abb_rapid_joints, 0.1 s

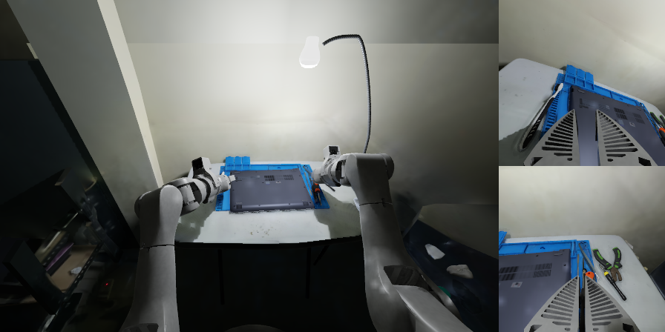R joints -29 -1 3 -102 0 -74 0, 721 -263 83, 74 -3 -67, -5 -100 0, 7. L joints 44 -11 -5 -114 -22 65 9, 678 107 100, 81 -26 -53, 0 -90 43, 33. Base. Camera 51 25 624, 81 0 -59, 0 -100 0
T_ROB_R: MoveAbsJ [-29.3,-1.2,2.7,-101.7,0.2,-74.4,0.2], vmax, fine, tool0;
T_ROB_R: g_MoveTo 6.8;
T_ROB_L: MoveAbsJ [43.9,-10.9,-4.9,-113.8,-22.4,65.1,8.9], vmax, fine, tool0;
T_ROB_L: g_MoveTo 33.0;
Set_base [0.0,0.0,0.0];

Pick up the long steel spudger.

T_ROB_R: MoveAbsJ [-26.6,-1.1,2.7,-97.4,0.2,-74.1,0.2], vmax, fine, tool0;
T_ROB_R: g_MoveTo 7.6;
T_ROB_L: g_MoveTo 33.7;
Set_base [-0.1,0.0,0.0];
